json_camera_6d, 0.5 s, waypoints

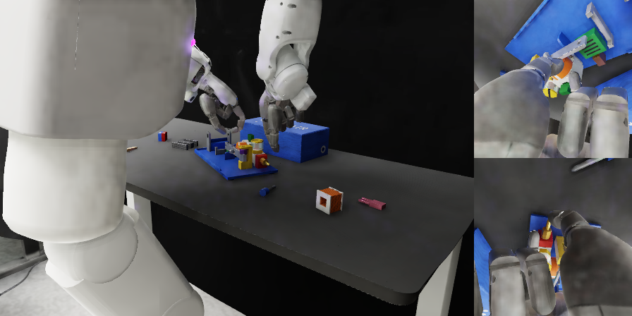R 98 -25 983, 17 97 18, -11 20 -97, 27, tips -42 -81 195, -38 -114 195, -19 -80 97, 0 -82 92, 20 -87 81. L -23 -73 1107, 7 99 13, 91 -12 41, 15, tips -40 88 193, -38 108 193, -17 78 100, 1 80 93, 21 82 84. Camera 347, 0 -95 -30
{"right": {"position": [0.098, -0.025, 0.983], "rotation": [0.979, -0.147, -0.138, -0.107, 0.198, -0.974], "gripper": 0.027, "thumb": [-0.042, -0.081, 0.195], "index": [-0.038, -0.114, 0.195], "middle": [-0.019, -0.080, 0.097], "ring": [0.000, -0.082, 0.092], "little": [0.020, -0.087, 0.081]}, "left": {"position": [-0.023, -0.073, 1.107], "rotation": [-0.415, -0.085, 0.906, 0.907, -0.117, 0.405], "gripper": 0.015, "thumb": [-0.040, 0.088, 0.193], "index": [-0.038, 0.108, 0.193], "middle": [-0.017, 0.078, 0.100], "ring": [0.001, 0.080, 0.093], "little": [0.021, 0.082, 0.084]}}

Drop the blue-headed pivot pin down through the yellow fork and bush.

{"right": {"position": [0.077, 0.008, 0.937], "rotation": [0.867, -0.344, 0.361, 0.433, 0.162, -0.887], "gripper": 0.029, "thumb": [-0.041, -0.082, 0.195], "index": [-0.038, -0.114, 0.194], "middle": [-0.019, -0.080, 0.096], "ring": [0.000, -0.082, 0.092], "little": [0.020, -0.088, 0.081]}, "left": {"position": [-0.023, -0.073, 1.107], "rotation": [-0.417, -0.084, 0.905, 0.906, -0.117, 0.406], "gripper": 0.016, "thumb": [-0.040, 0.089, 0.192], "index": [-0.038, 0.108, 0.192], "middle": [-0.017, 0.078, 0.100], "ring": [0.001, 0.080, 0.093], "little": [0.021, 0.082, 0.084]}}
